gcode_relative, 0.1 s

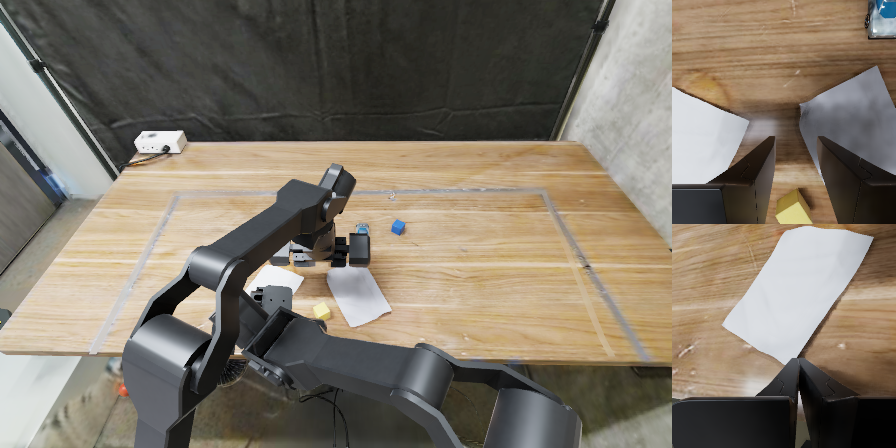R 332 167 46, 60 30 -74, 10 -95 -30, 0. L 458 67 78, 31 1 -95, -2 -100 -1, 27. Camera 33 23 635, 69 2 -72, 1 -100 -2

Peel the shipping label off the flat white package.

T1 G91 G1 X-0.8 Y-1.3 Z0.3
T2 G91 G1 X-0.4 Y0.3 Z1.3 A0.0 B0.0 C0.0 S26.2
